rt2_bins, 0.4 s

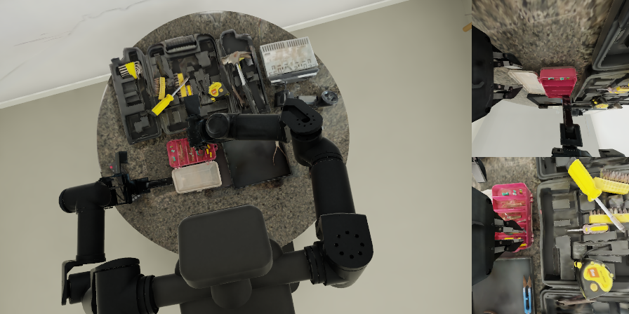R 362 46 63, 1 0 -100, 1 -100 0, 14. L 235 202 52, 1 -82 -57, -4 -57 82, 38. Camera 194 -41 1270, 7 -2 -100, -18 -98 0

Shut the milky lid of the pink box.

0 128 128 124 127 129 127 255 128 111 115 106 127 129 164
